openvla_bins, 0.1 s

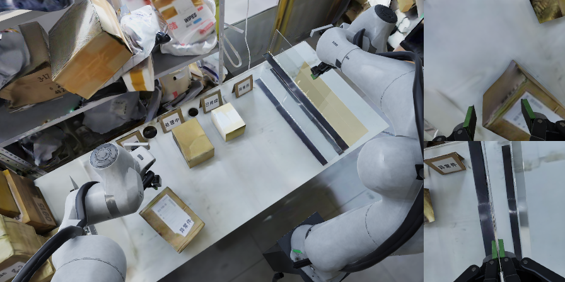R 392 -250 1029, -18 24 95, 87 -42 27, 3. L -233 164 955, 7 38 92, 100 -8 -4, 69. Camera 1106, 0 -41 -91

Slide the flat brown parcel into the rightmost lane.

128 128 128 128 128 128 0 129 140 121 138 137 145 255
